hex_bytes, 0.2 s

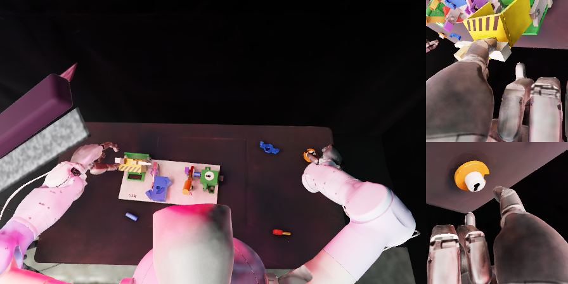R 414 1122 445, -11 91 41, -97 -1 -25, 49, tips -56 -60 201, -53 -120 202, -28 -74 101, -8 -76 93, 11 -84 84. L -372 1055 404, 49 85 20, -24 -9 97, 46, tips -52 68 197, -50 124 197, -28 79 96, -7 80 91, 12 87 82. Camera 1201, 0 91 41, 100 0 0

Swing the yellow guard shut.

8008008008008008007BD80080080080080080080080080080080080080080080089574681E6D57467417E67FB7F48027FA80F802800800800800800800800800800
